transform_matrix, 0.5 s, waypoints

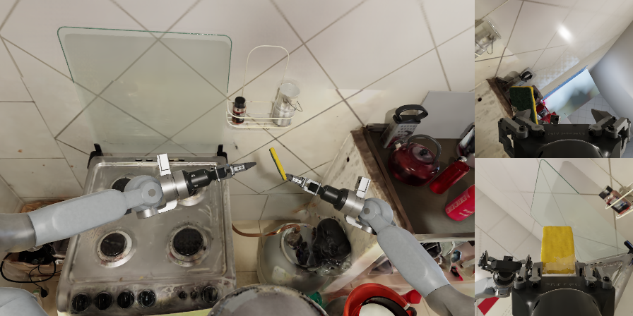R 528 -213 199, 46 89 6, 59 -25 -77, 53. L 500 -92 294, 27 -96 9, -58 -8 81, 101. Camera 1 58 957, 61 -13 -78, -9 -99 10
right matrix: 0.665 0.588 0.460 0.528 -0.390 -0.253 0.886 -0.213 0.637 -0.768 0.061 0.199; gripper: 0.053
left matrix: 0.773 -0.575 0.268 0.500 0.272 -0.081 -0.959 -0.092 0.573 0.814 0.094 0.294; gripper: 0.101

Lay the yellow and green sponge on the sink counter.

right matrix: 0.566 0.350 0.746 0.557 -0.243 -0.794 0.558 -0.478 0.787 -0.497 -0.364 0.076; gripper: 0.012
left matrix: 0.774 -0.576 0.263 0.501 0.269 -0.077 -0.960 -0.091 0.574 0.814 0.096 0.294; gripper: 0.102
